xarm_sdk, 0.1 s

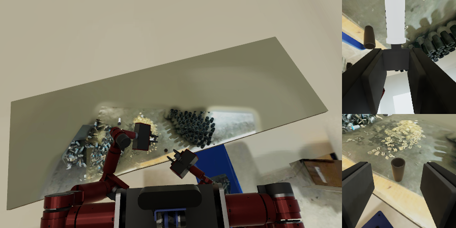R 303 -24 87, 62 61 -50, 70 -71 0, 46. L 394 76 133, 7 -66 -75, 97 -14 21, 21. Camera 30 -2 1269, 42 -2 -91, -6 -100 0
right.set_servo_cartesian([302.9, -23.6, 87.3, 180.0, -59.9, 44.7])
right.set_gripper_position(497)
left.set_servo_cartesian([394.1, 75.9, 132.9, 164.4, 39.2, 72.1])
left.set_gripper_position(224)

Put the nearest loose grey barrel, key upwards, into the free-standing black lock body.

right.set_servo_cartesian([302.8, -23.4, 87.4, 179.9, -59.9, 44.7])
right.set_gripper_position(498)
left.set_servo_cartesian([369.5, 43.9, 122.3, 162.4, 50.3, 70.1])
left.set_gripper_position(158)
